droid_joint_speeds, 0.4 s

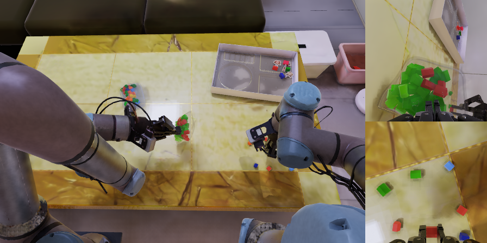R joints 76 -97 142 -135 -89 -87, 346 -249 50, 0 2 -100, -96 29 1, 16. L joints 62 -62 147 -224 -129 -241, 384 56 106, 21 -84 -50, 12 -49 87, 4. Camera 1 -1 857, 49 5 -87, 2 -100 -4

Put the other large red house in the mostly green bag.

[0.35, 0.02, -0.49, 0.54, 0.45, -0.26, 0.99, 0.00, 0.00, 0.00, 0.00, 0.00, 0.00, 1.00]
